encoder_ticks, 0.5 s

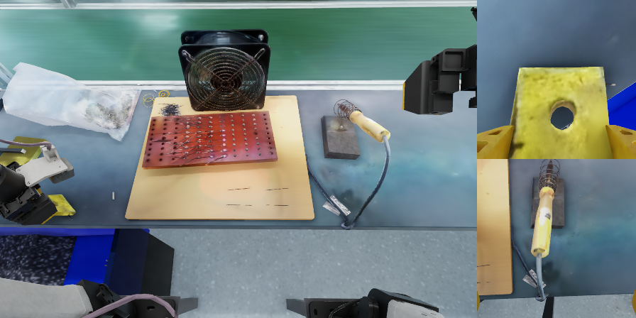R joints -13 77 98 -83 -5 -10, 275 -280 311, 49 -3 -87, -4 -100 1, 94. L joints 43 97 64 -55 -1 85, 214 435 57, 1 3 -100, -66 -75 -3, 53. Camera 51 -1 553, 48 2 -88, 1 -100 -1
1895,2919,3165,1102,1996,1936,94,2537,3151,2772,1418,2042,3010,53

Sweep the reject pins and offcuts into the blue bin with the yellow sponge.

1895,2919,3165,1102,1996,1936,94,2713,3142,2790,1388,1998,3199,13
